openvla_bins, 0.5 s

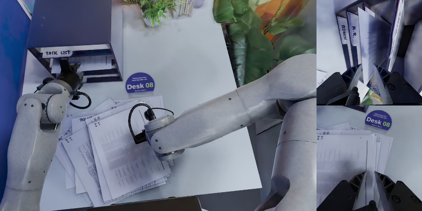R -21 87 790, -14 4 99, 92 -37 14, 19. L -267 -130 790, 12 -54 83, -5 -84 -54, 29. Camera 853, 0 -36 -93

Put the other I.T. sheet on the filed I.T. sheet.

128 132 141 128 128 127 62 137 175 106 135 130 126 104
